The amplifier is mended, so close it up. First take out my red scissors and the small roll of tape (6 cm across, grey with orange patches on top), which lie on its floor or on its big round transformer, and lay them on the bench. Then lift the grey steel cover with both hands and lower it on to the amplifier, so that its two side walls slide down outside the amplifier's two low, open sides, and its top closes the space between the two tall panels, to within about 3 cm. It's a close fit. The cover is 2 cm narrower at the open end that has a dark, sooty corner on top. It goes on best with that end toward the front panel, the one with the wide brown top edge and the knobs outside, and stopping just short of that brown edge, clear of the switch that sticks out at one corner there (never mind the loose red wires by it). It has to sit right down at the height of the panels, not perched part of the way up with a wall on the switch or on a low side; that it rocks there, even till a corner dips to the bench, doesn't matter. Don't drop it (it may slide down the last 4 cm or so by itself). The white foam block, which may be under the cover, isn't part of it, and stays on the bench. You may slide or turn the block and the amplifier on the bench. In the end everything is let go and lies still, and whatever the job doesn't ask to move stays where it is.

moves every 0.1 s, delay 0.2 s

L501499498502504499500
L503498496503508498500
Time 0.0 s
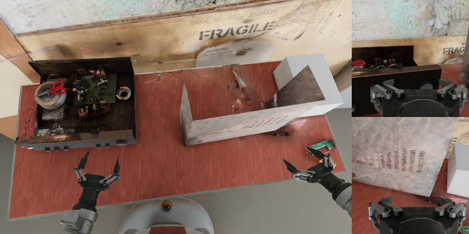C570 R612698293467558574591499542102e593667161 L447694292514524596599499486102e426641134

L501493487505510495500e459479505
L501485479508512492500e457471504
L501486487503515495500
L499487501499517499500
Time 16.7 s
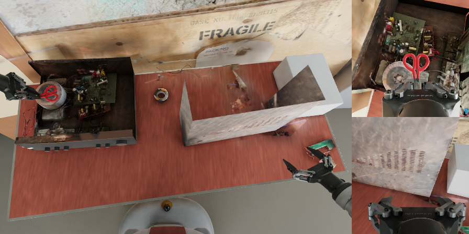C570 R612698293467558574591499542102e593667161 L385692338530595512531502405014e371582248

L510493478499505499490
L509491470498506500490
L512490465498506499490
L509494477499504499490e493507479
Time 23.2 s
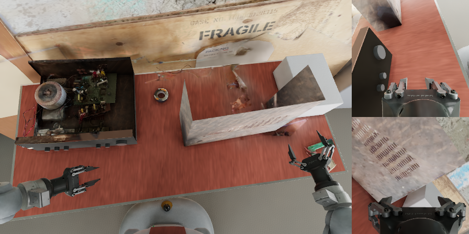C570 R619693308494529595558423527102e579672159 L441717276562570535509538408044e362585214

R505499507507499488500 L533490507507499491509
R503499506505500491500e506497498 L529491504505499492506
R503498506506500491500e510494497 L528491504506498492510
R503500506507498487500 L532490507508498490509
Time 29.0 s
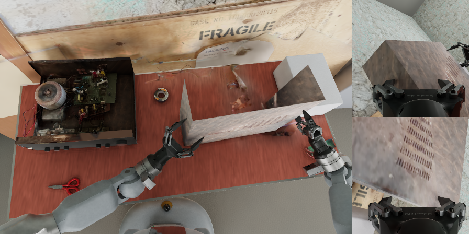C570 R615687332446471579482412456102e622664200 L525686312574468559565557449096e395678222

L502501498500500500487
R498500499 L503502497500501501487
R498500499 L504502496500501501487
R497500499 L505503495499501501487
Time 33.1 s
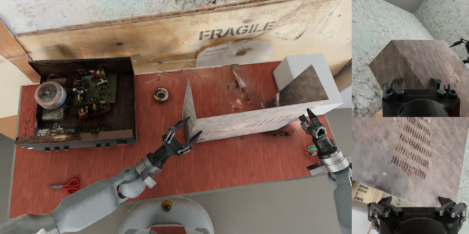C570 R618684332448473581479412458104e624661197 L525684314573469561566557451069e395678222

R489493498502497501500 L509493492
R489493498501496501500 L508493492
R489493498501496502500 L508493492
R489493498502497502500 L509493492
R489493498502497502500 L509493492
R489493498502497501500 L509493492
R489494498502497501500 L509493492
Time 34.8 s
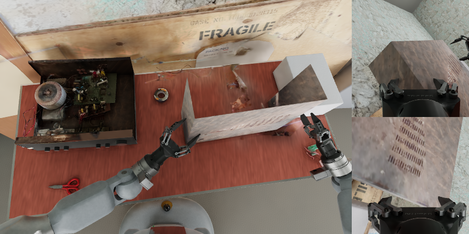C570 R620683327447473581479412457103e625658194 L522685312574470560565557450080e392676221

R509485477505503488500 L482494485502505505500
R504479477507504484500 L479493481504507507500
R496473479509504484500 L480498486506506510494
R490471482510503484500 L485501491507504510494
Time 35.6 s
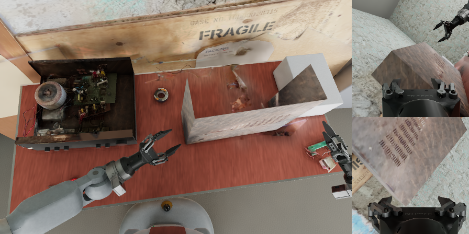C570 R620666309444478580445438444103e626644175 L508686303586482548544575450067e375658219

R477478499509496491491 L491504499503499507486
R478479499509496492494 L491503499503500506491
R476481501509495492493 L491500497502500504484
R472480503510494491494 L489499495501501504486
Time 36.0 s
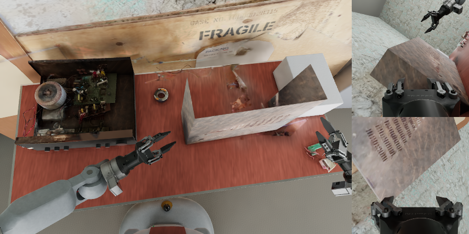C570 R611658308438477575440453435095e625643173 L505688303587489549536581455050e372654219

R475482504508494492500 L491498495500501503490
R474484504508493492494e512491514 L496497497
R470484505509491490495e515488518 L501497498
R475489505506492492500 L501498499
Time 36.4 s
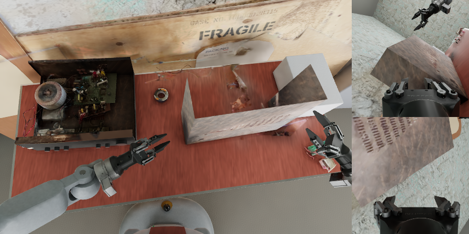C570 R601652309429476566441468426088e626642176 L501688302587493548532584455036e369649218

R476490506506492491494 L500498499
R470491506507490488494 L500498499
R479490505505493492500 L500498499
R481493505504493492493
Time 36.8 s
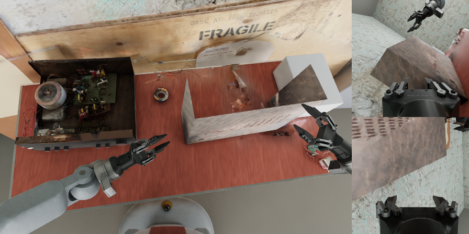C570 R589648311418482555448483416081e632639183 L501688302588493548531584455036e369649218

R476496506505490488494
R474494507505488485491e518468533
R476496507504488484494e517464533
R478500506503488484491
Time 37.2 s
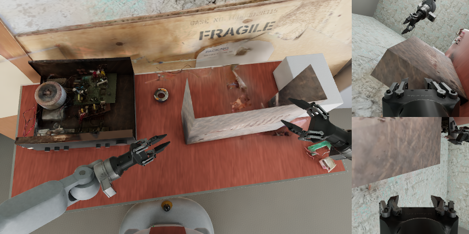C570 R580646313410492542458496409073e637632192 L501688302588493548532584455036e369649218

R481500505502489484494
R485502505501489483493
R486502504501489483500
R488503504500490483500
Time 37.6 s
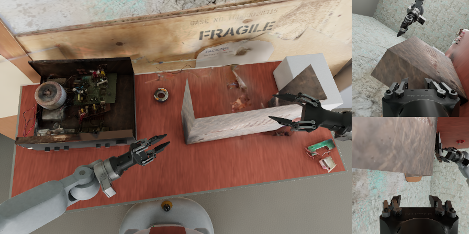C570 R571646315404513526474507404063e642618205 L501688302588492548532584455036e369649218

R490504503499490484500
R492504503499490484500
R494506503498490483500
R495507502497490483500
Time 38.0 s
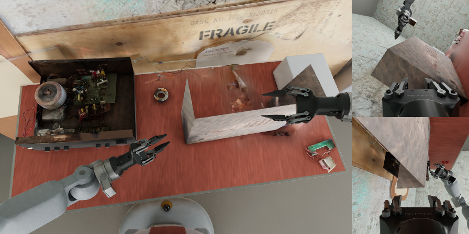C570 R566648316407536511492510401060e643603217 L501688302588492548532584455036e369649218

R496507502497490483500
R498507502498492484500
R500506502498493487500
R500504501498494489500
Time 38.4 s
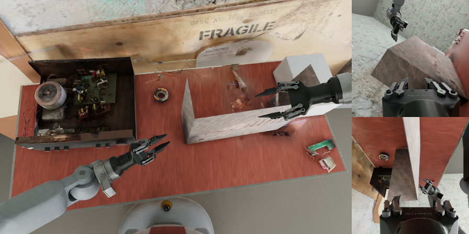C570 R564652316418557496508505400060e640589229 L501688302588492548532584455036e369649218

R501505501499496491500
R501504501499497494500
R502504501499497495500e490481511
R502504501500498496500e490481509
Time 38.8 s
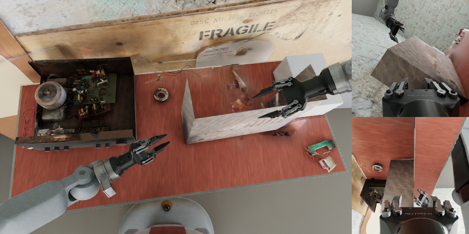C570 R564654315428569489516500401060e636581236 L501688302588492548532584455036e369649218

R501501502
hold
R499499502
R499499502
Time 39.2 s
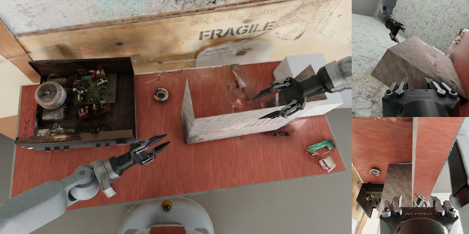C570 R565656315432572487518499402060e633576239 L501688302588492548532584455036e369649218

R500499502
hold
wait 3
R503507501500500500488
R506514502500500500488
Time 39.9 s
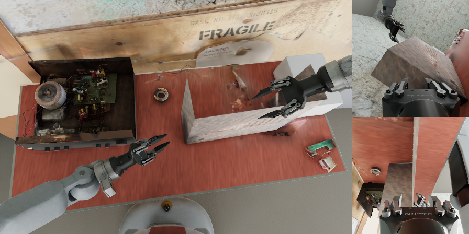C570 R564656316431572487518499402060e633576239 L501688302588492548532584455036e369649218

R509522502500500500476
R512527501500501500482
R512526501499501500472e497500507
R510522501499501500481e496497508
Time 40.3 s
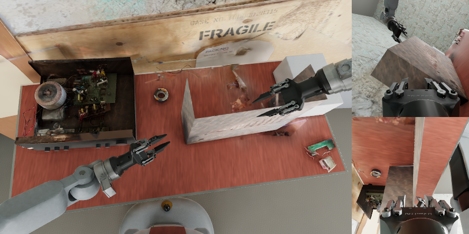C570 R567661317431571487519500402039e633577241 L501688302588492548532584455036e369649218

R506513501500500499473
R503505499500500499481
R501501499500500500492
hold
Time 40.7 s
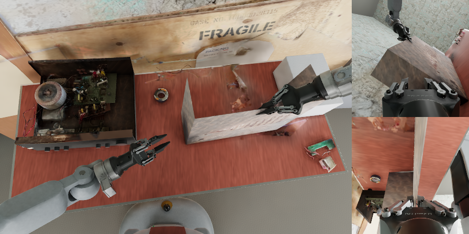C570 R570668317431571487518500402006e633578243 L501688302588492548532584455036e369649218

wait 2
R498491502499501500497
R496483505498502501497
R490474508495506501498
R483467513494510501498e491481502
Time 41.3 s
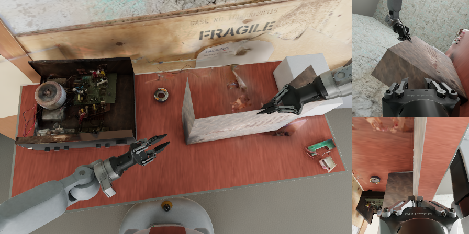C570 R570668316431571487517498401003e632577243 L501688302588492548532584455036e369649218

R480470514495511501497e491480500
R480478512495512501497
R481483510496513501497
R480484510496514502497
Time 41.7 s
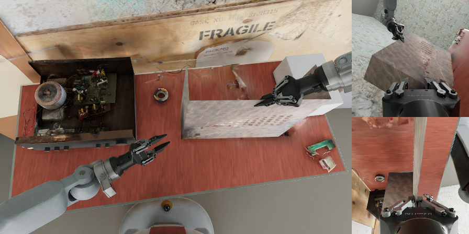C570 R565660321430570490502488401003e630572243 L501688302588492548532584455036e369649218

R479484510497514502497
R480486509497513503497
R481487508498513503497
R480488508498514503497
